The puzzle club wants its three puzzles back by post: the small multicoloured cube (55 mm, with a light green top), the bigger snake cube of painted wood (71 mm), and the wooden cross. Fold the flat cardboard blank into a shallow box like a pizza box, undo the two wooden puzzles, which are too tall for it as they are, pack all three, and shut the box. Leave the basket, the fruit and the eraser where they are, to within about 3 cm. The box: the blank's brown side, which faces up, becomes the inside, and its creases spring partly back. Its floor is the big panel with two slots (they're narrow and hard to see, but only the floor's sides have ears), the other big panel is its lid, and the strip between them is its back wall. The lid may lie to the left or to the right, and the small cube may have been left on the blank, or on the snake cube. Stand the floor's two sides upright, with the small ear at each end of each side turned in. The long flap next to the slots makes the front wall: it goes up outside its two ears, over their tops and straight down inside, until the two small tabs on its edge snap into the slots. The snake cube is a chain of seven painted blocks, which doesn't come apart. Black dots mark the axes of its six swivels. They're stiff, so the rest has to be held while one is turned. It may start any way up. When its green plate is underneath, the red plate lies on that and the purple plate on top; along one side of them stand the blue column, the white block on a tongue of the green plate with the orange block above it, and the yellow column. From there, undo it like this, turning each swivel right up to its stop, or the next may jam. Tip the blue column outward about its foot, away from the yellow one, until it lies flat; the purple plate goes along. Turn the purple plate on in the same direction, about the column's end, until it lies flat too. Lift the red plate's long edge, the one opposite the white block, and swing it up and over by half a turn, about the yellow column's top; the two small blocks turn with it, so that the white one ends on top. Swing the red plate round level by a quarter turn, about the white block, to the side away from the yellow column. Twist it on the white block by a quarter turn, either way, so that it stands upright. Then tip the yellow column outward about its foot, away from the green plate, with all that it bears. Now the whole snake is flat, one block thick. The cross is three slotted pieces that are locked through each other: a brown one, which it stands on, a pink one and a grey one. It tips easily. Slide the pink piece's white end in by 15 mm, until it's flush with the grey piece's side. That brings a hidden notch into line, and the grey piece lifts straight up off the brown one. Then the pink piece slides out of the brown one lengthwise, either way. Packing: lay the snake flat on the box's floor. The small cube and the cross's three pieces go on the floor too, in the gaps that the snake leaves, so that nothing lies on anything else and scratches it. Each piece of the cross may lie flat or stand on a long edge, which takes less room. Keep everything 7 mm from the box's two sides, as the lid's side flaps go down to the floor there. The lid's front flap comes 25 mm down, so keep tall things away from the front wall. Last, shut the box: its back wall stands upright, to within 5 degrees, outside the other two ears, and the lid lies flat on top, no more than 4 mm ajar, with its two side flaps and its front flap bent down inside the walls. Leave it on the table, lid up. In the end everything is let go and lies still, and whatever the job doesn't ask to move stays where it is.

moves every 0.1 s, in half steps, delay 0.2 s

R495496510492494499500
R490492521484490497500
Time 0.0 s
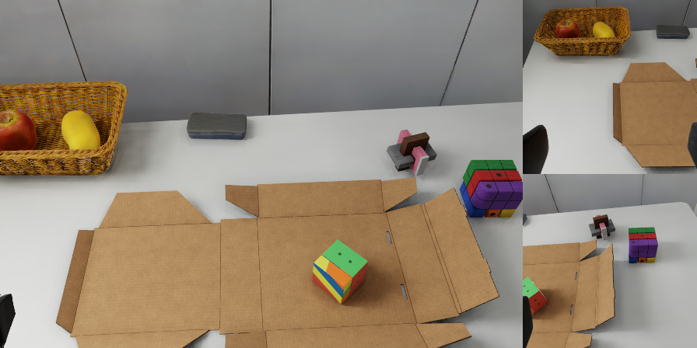C548 R582591306492552585600507504100 L431593297492550586600505507100

R477486546470480494500
R465482568463472491500
R448490587459464487495
R435502596457460487495
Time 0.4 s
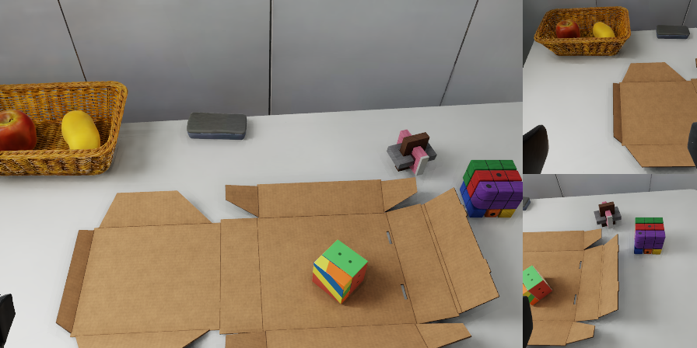C548 R580590311487565575599506512100 L431593297492550586600505507100

R421522599457462483495
R413540600459464479500
R399564593460462475500
R392580587462462475500
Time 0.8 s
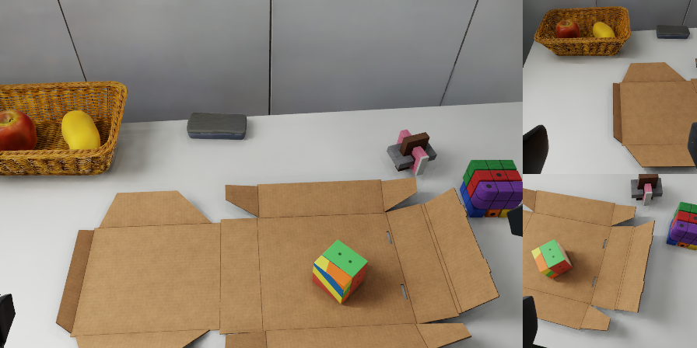C548 R568592324478582553595505532094 L431593297492550586600505507100

R383606570462460473500
R376624558462460471500
R375646535466458470494
R376662519466456468494
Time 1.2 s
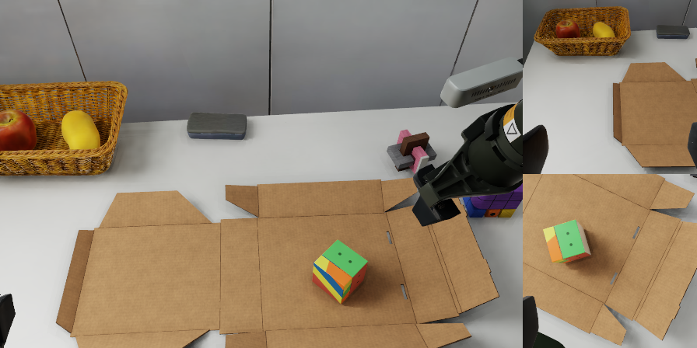C548 R547611338483596521584502554093 L431593297492550586600505507100

R404644503474464474500
R428618495481470479500
R462566497491482487500
R484528503498490494500
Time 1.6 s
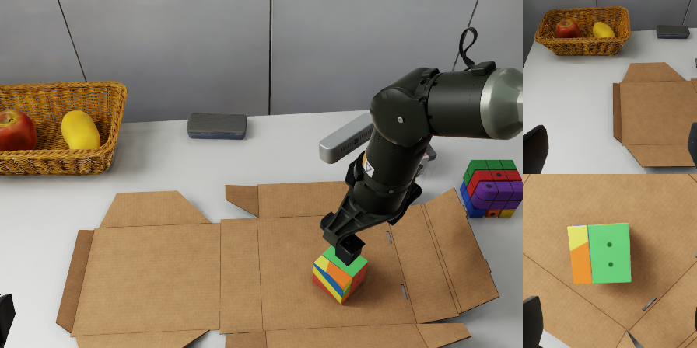C548 R530635339496600501572502570088 L431593297492550586600505507100

R496508506
R500504506
R500504504
R500504504
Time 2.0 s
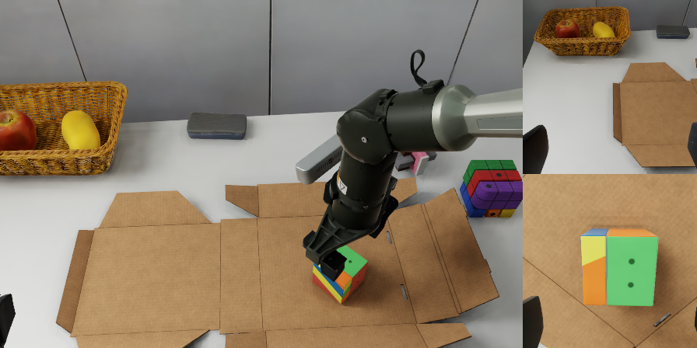C548 R528638338498600500569501572088 L431593297492550586600505507100

R500502504
hold
hold
hold
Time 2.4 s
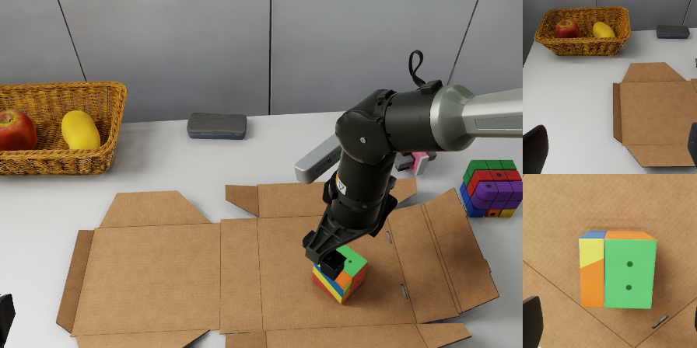C548 R527639339499600501569500573088 L431593297492550586600505507100

hold
R500510500
R500520500498502500500
R500540500
R502556500500504500500
R504562498
R506562496498506498500
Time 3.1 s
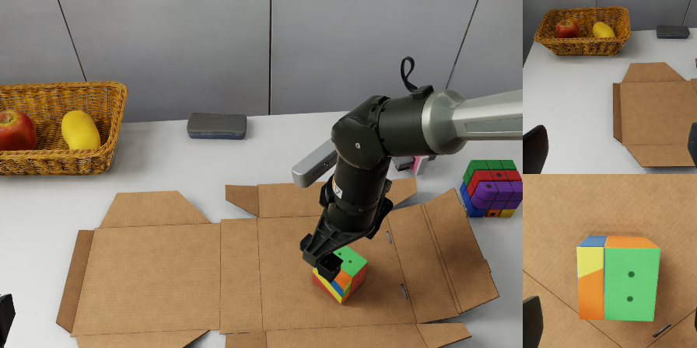C548 R527642339499600501568500573088 L431593297492550586600505507100

R508550497498506498500
R508542497
R508524497498504500487
R508514497498504500487
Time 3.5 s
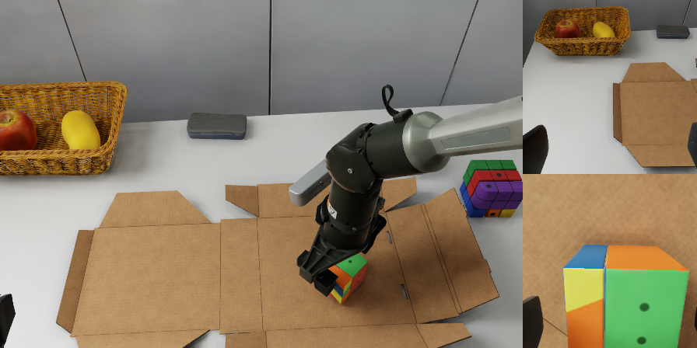C548 R526652339499600501568500573088 L431593297492550586600505507100

R508506497498504500494
R508506497
R508504495
R508504495
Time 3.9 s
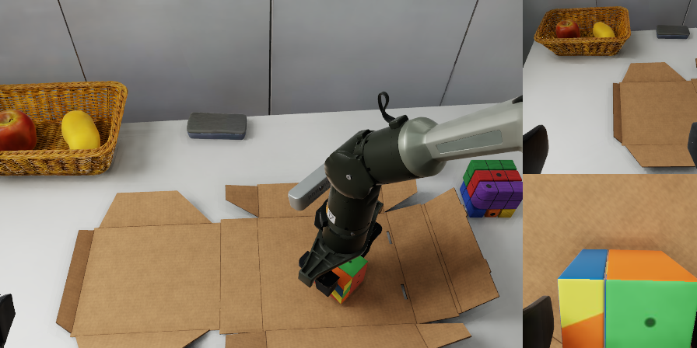C548 R526653339499600501568500573075 L431593297492550586600505507100

R506504496498504500476
R504502498500502500476
R502500498500502500489
hold
hold
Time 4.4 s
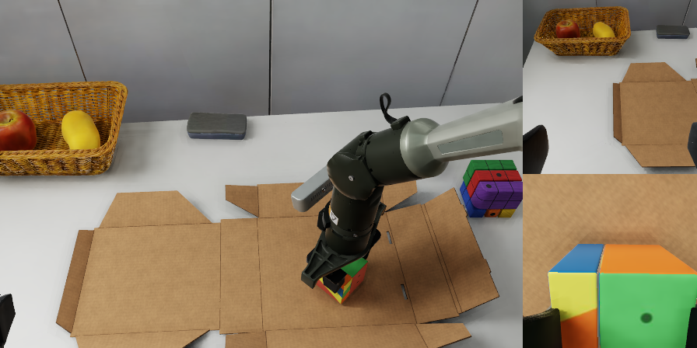C548 R527654339499600500569500572055 L431593297492550586600505507100

hold
R500500498500500500486
R500500498500500500485
R500500498500500500486
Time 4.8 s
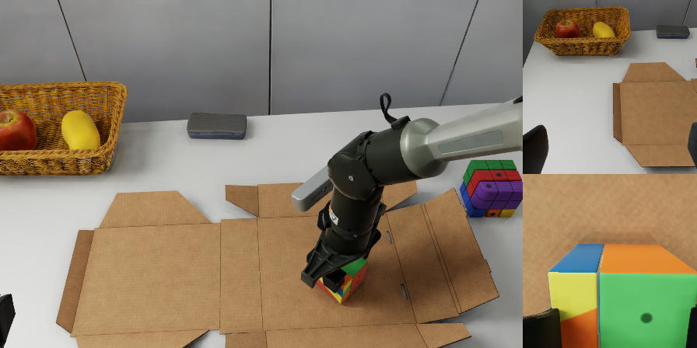C548 R527654339499600500569500572055 L431593297492550586600505507100

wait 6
R500490500
R502478500
R491464507500484500490
R479450519500468500490
R455450535502440502490
R437454548504418502490
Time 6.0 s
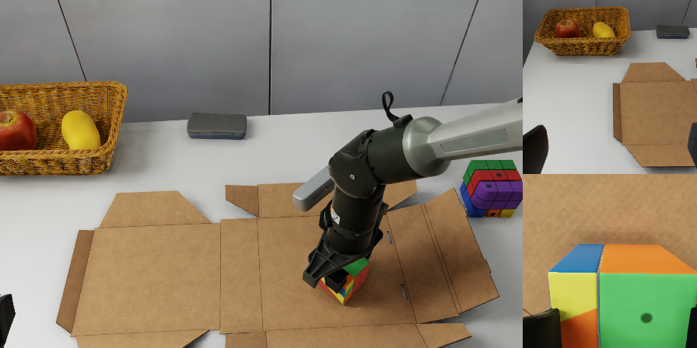C548 R528652339500600499568500574055 L431593297492550586600505507100

R428468549504404502490
R431478543502398500490
R443484534502414500490
R456486525500430500490
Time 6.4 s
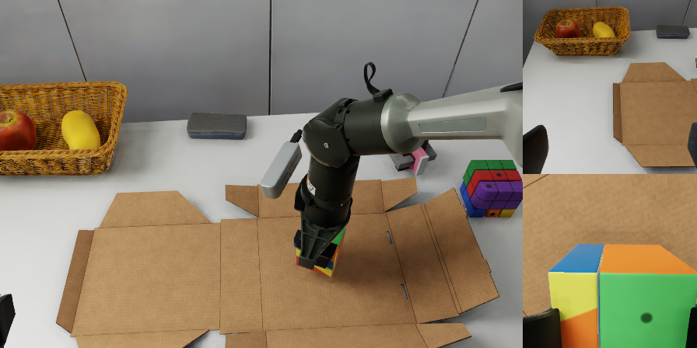C548 R518646347499600501525500597055 L431593297492550586600505507100

R471488514500458500490
R483490507500478500490
R488490503500490500490
R490490503
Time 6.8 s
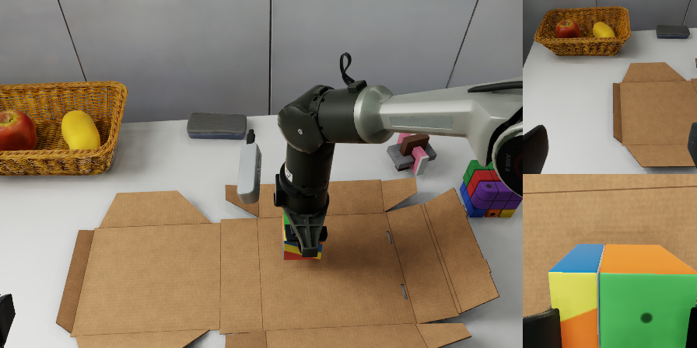C548 R513646350500600500496500600055 L431593297492550586600505507100

R490490503
R490490503
R492492503
R494494502
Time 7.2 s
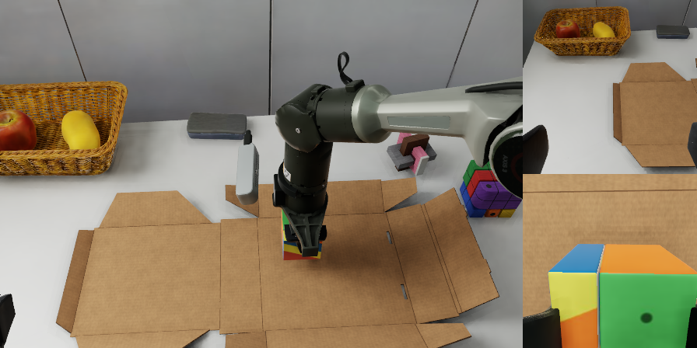C548 R513645350500600500495500600055 L431593297492550586600505507100

R498498500
hold
hold
R500512500
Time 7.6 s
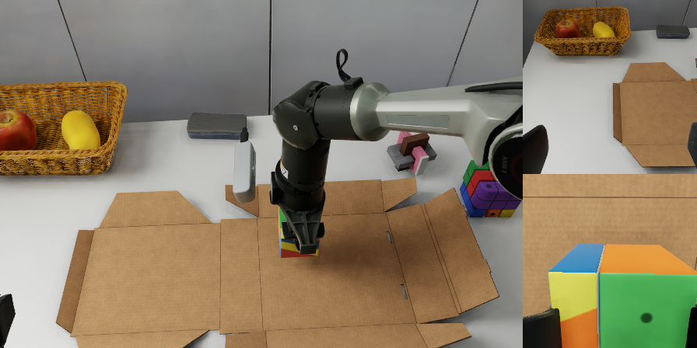C548 R512645350500600500494500600055 L431593297492550586600505507100

R500522500
R500538502
R500550500
R500546500
R502536500
R502520502502502502514
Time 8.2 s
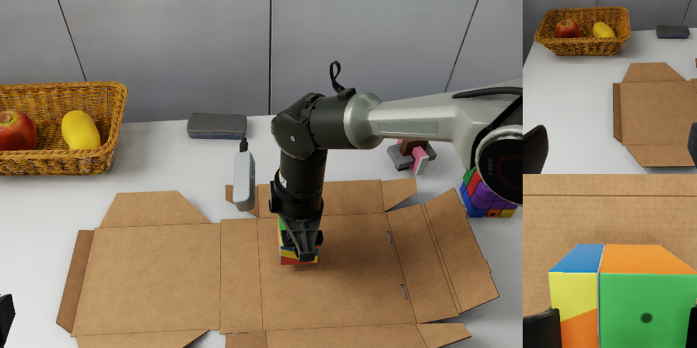C548 R512650350500600499494501600055 L431593297492550586600505507100

R502510504502502502510
R502506502502502502506
R502506502
R504504502
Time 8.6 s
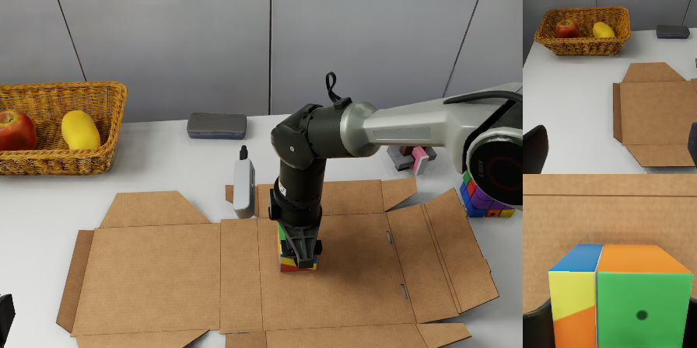C548 R512653350500600499494500600064 L431593297492550586600505507100

R504504500
R504504500
hold
hold
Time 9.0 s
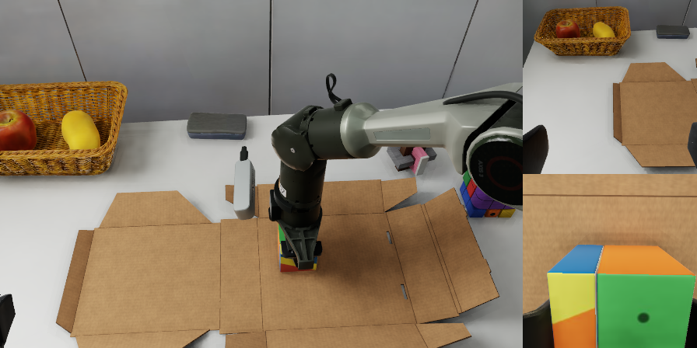C548 R512654349500600500494500600064 L431593297492550586600505507100

hold
hold
R500488502 L505496510494506502500
R500476502 L509492519488514503500
R500446502 L523484542477526508493
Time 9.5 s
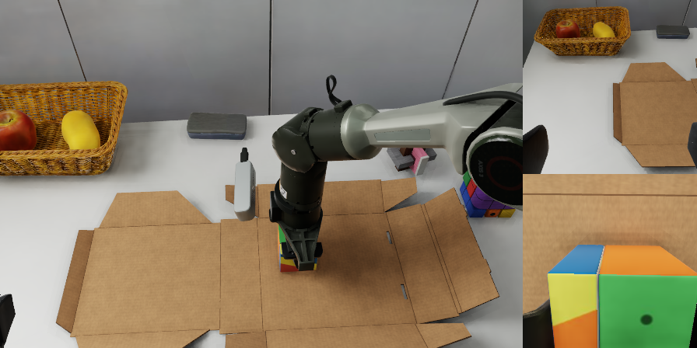C548 R512654349499600500494500600064 L431593297492551586600505507100

R498418502 L534474560473536514493
R508402505502514500500 L551478578471544518493
R516400507502526500500 L562482585471548520500
R535434512502558502500 L578496588470550524493
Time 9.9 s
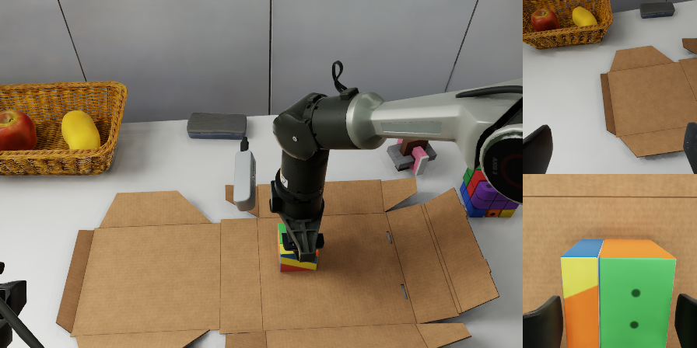C548 R512645350499600500495500600064 L436592305503565576599510487092

R551466520502582502500 L596506587472550522495
R565494523502602502500 L609522582476548526493
R571510521502612502500 L617532576478548527495
R571512519504616504500 L634550561478550529494
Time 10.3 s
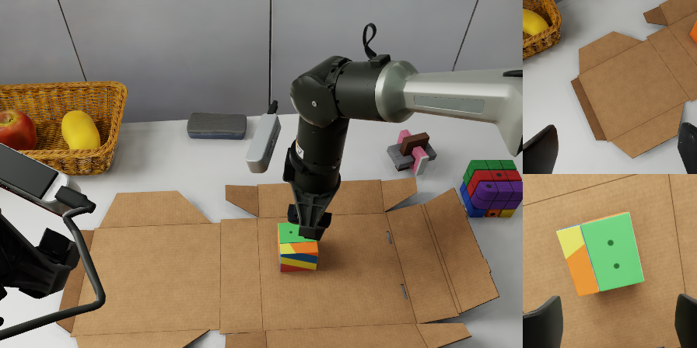C548 R518637352499600501527499596064 L448593317513578561590517459084

R571512519506616504500 L645562552480554531500
R571510517508616505505 L656580533482556531493
R569510517508614505505 L661592519484558533495
R557506512506594504500 L663608493486558533493
